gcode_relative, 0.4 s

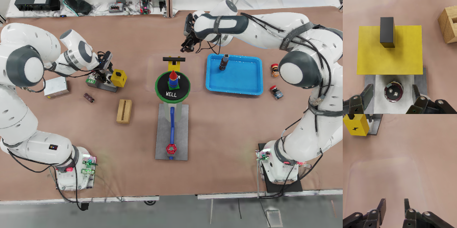R 568 -61 178, 8 53 -84, 99 -16 0, 30. L 470 369 49, -9 -33 -94, -96 29 -1, 63. Camera -194 11 1120, 37 1 -93, -3 -100 -2

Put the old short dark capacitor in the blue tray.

T1 G91 G1 X0.0 Y0.0 Z0.0 A0.0 B0.0 C0.0 S30.3
T2 G91 G1 X0.5 Y-1.7 Z-0.3 A0.0 B0.0 C0.0 S62.1
